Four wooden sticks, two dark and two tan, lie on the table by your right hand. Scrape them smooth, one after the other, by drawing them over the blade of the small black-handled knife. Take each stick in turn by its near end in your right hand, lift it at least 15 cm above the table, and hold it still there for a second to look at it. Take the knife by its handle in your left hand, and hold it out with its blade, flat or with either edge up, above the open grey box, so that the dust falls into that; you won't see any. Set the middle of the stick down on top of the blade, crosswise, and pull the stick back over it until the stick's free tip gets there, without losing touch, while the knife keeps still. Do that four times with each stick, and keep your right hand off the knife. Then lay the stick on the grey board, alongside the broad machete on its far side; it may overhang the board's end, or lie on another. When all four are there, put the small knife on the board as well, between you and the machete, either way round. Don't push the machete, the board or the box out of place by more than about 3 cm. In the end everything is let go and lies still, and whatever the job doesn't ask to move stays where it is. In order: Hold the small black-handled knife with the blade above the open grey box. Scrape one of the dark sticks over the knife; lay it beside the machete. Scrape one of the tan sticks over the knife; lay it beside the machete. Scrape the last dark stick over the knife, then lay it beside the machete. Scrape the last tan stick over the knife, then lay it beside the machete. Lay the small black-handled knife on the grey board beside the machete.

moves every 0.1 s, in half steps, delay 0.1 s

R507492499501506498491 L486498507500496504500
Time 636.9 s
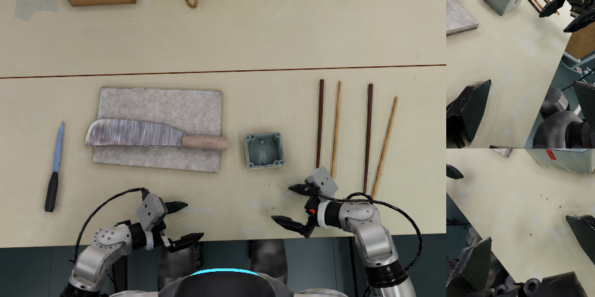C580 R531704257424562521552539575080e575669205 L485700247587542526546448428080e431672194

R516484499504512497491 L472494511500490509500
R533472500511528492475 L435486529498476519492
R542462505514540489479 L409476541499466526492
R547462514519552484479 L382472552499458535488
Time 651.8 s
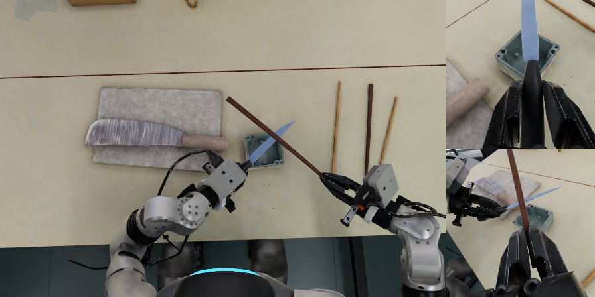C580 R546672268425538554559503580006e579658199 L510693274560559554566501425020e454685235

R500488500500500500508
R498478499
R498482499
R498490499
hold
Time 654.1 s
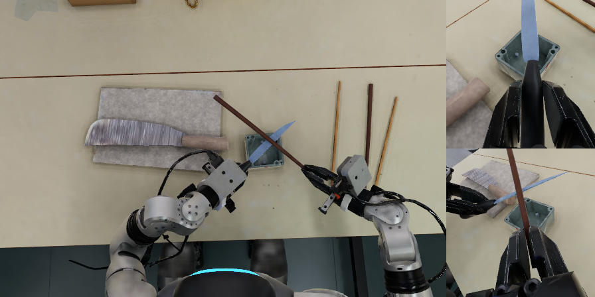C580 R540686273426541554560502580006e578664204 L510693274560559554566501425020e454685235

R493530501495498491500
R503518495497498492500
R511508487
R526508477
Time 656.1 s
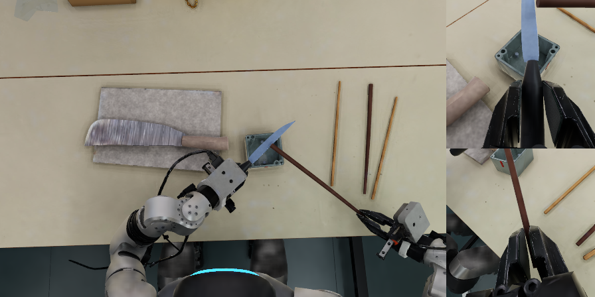C580 R565690255432552551560499580006e577656193 L510693274560559554567501425020e454685235

R380482580503500508500
R384492575501498507500
R391502565498500508500
R421512544497500507500
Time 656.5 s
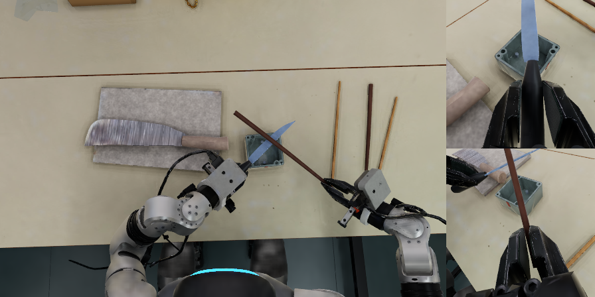C580 R544687271430547553559498580006e580657201 L510693274560559554566501425020e454685235

R443520526496500505500
R472528509
R484528501496498498500
R502520492
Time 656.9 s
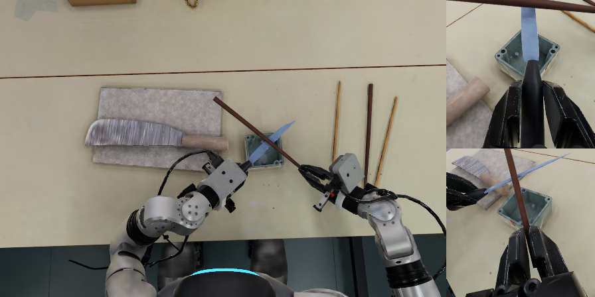C580 R539691274429547552560501580006e580659205 L510693274560559554567501425020e454685235

R512508488499498497500
R526508477497500496500
R534506474
R544508468501498494500
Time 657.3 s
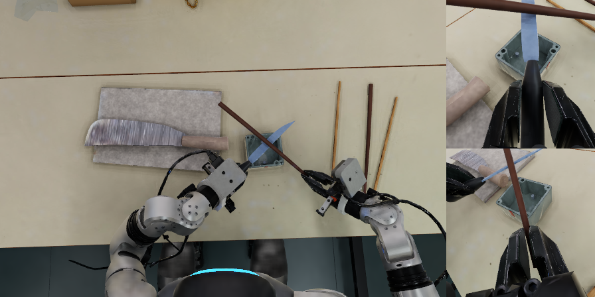C580 R543693270430549551560503580006e580658202 L510693274560559554567501425020e454685235

R550510466501498494500
R557512461501498494500
R560514458501498494500
R563516457501498494500
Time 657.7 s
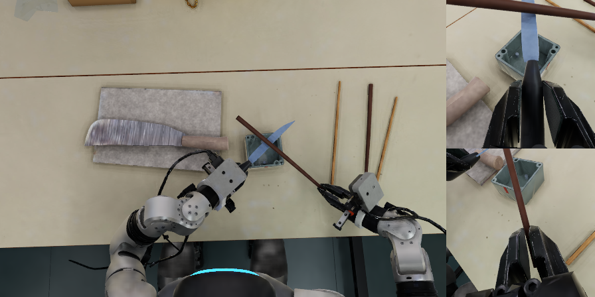C580 R554696262432553551561502579006e578657196 L510693274560559554567501425020e454685235

R563518457501496494500
R561518456499498493500
R557518456498498495500
R548510461496498494500
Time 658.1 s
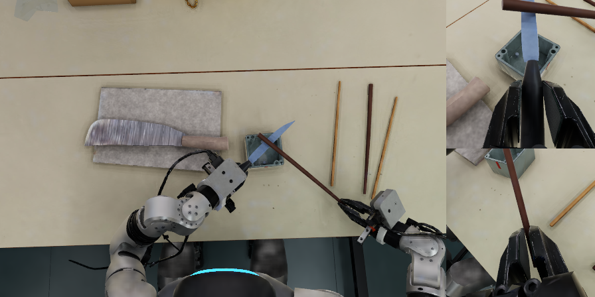C580 R565699255433555550560501580006e577657193 L510693274560559554567501425020e454685235

R543506465496498494500
R525484476
R510466489
R464458525502498501500
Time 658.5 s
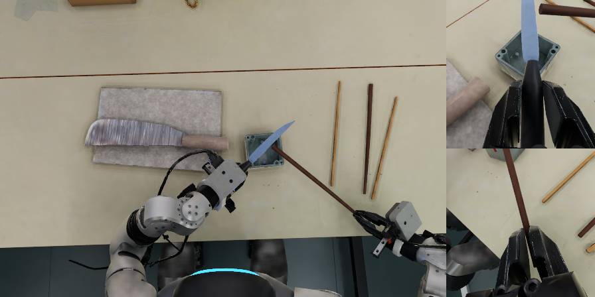C580 R570697250435559548560501580006e578655193 L510693274560559554567501425020e454685235

R427462556505498504500
R395472576505498507500
R384480580505500509500
R385488574504500511500
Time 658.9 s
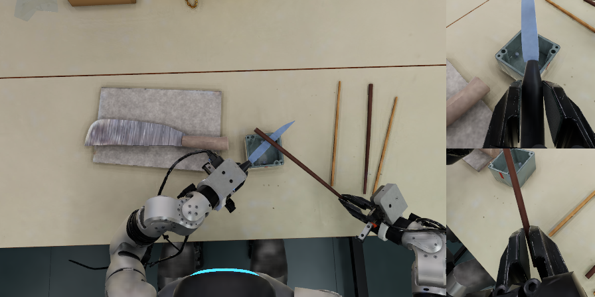C580 R555691264433555550559498581006e579653197 L510693274560559554567501425020e454685235

R392498564501500512500
R433506532497500507500
R469512505494500504500
R492510494
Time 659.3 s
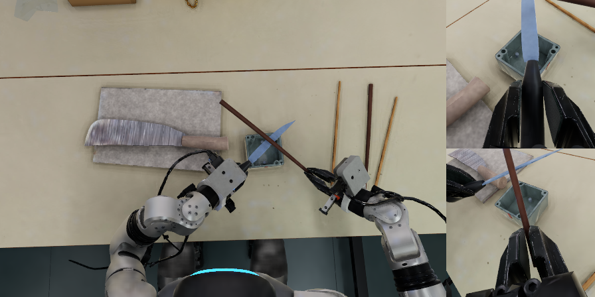C580 R542690272431552551559500580006e581655205 L510693274560559554567501425020e454685235

R495502497
R495500497
R496498500
R496498500
hold
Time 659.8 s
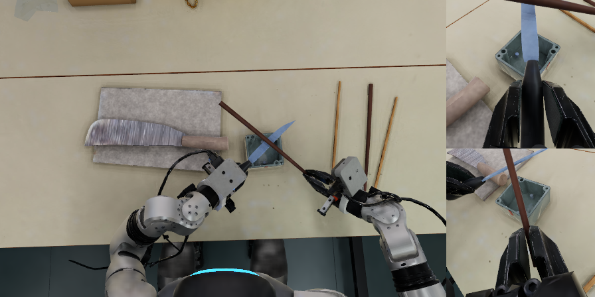C580 R542690272431552551559500581006e581655205 L510693274560559554567501425020e454685235

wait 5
R487500509501500503500
R473500520504500506500
R478512514499500502500
R490526502493502497500
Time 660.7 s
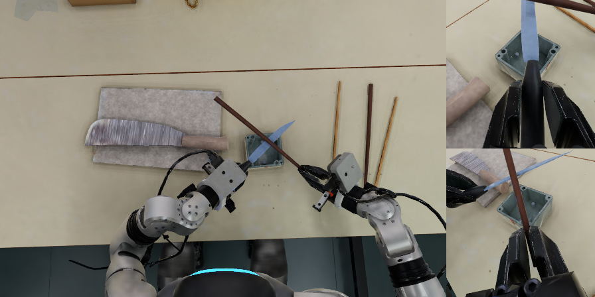C580 R538691274429549551559501581006e581657207 L510693274560559554567501425020e454685235

R509524491493502492500
R519512487496500494500
R532506480498500495500
R540506477499500493500
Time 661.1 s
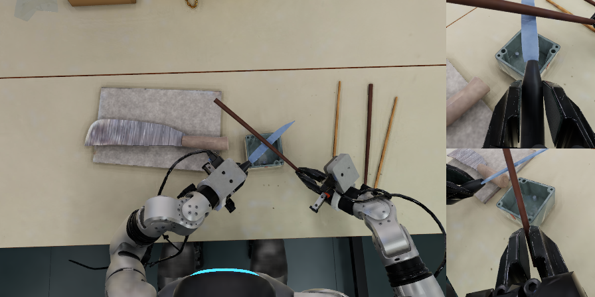C580 R540693272431552550560504580006e581656206 L510693274560559554567501425020e454685235

R550510471500498491500
R556512467500498491500
R562516463501498489500
R566518460500500491500
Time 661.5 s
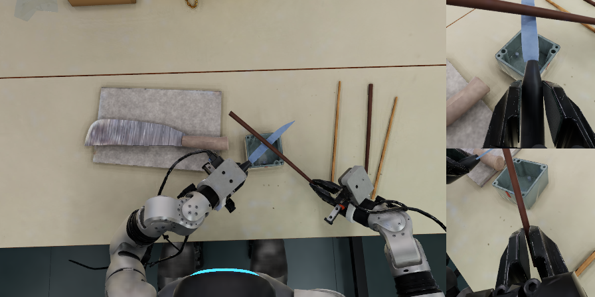C580 R549696265432555549560504580006e580654200 L510693274560559554567501425020e454685235

R567520457498498490500
R570520456498498490500
R565520456496498489500
R563518457496500489500
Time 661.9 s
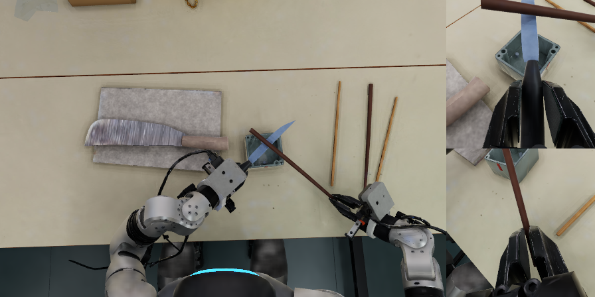C580 R560699258434559547560502580006e579654195 L510693274560559554567501425020e454685235

R554514462496500489500
R550508464495500491500
R531486477496500494500
R517466488
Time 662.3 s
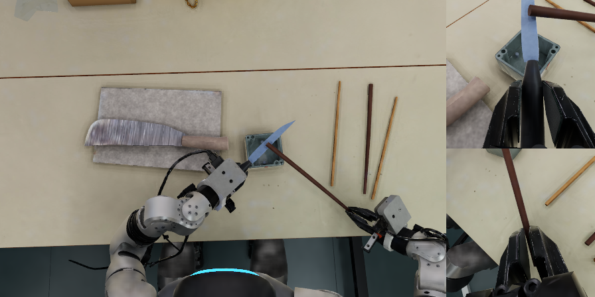C580 R568700252437563546560501580006e579653194 L510693274560559554567501425020e454685235

R469460523500500500500
R431462556505500504500
R400472574505500509500
R391478579506502512500
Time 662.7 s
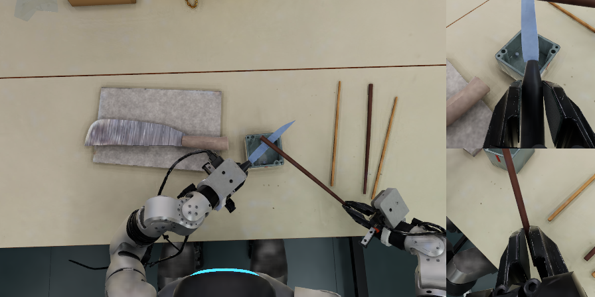C580 R558693260436561547559499581006e580650197 L510693274560559554567501425020e454685235

R393488571503502512500
R402498562501502512500
R428510539497502507500
R452520521493502505500
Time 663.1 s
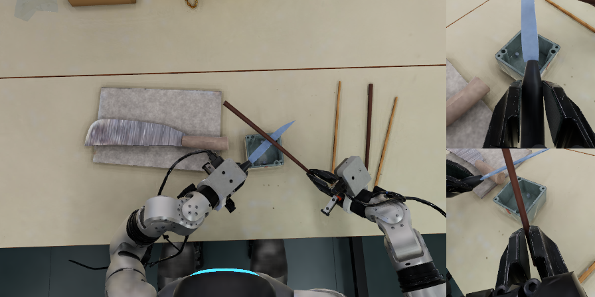C580 R539690274432553550559499581006e582653207 L510693274560559554567501425020e454685235

R480532506491502500500e495528515
R493534501495502497500e495526506
R513528491495502493500
R522514486497500492500
